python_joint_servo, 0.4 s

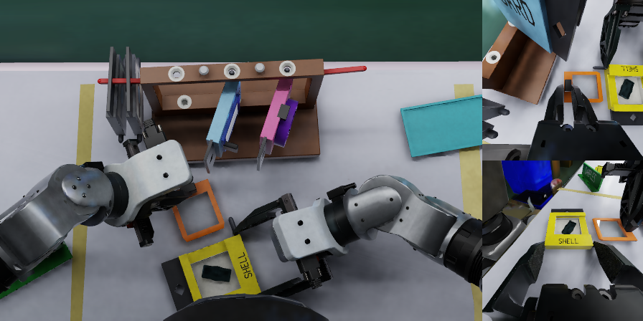R joints -44 -52 70 0 33 -13 50, 154 -2 17, -31 84 -45, 94 35 0, 72. L joints -36 66 -40 -26 -44 46 -29, 238 78 23, 20 -60 -77, -93 -36 4, 10. Camera 87 5 847, 22 1 -98, 0 -100 -1
right.servo_j([-0.767, -0.905, 1.230, 0.001, 0.584, -0.228, 0.873])
right.gripper.move(0.072)
left.servo_j([-0.632, 1.155, -0.707, -0.456, -0.774, 0.795, -0.508])
left.gripper.move(0.010)

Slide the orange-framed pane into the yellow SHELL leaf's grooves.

right.gripper.move(0.031)
left.servo_j([-0.635, 1.153, -0.709, -0.465, -0.773, 0.792, -0.510])
left.gripper.move(0.000)
